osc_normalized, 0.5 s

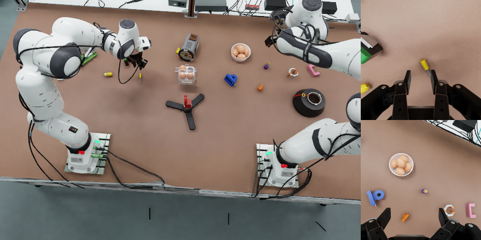R 522 -440 308, 30 -4 -95, 33 -93 14, 88. L 477 296 89, 2 2 -100, -37 -93 -2, 38. Camera -302 10 1276, 36 1 -93, 6 -100 1

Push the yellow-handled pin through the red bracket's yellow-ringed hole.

[0.000, 0.000, 0.000, 0.000, 0.000, 0.000, -0.99, 0.001, 0.001, -0.087, 0.000, 0.001, 0.072, 0.15]
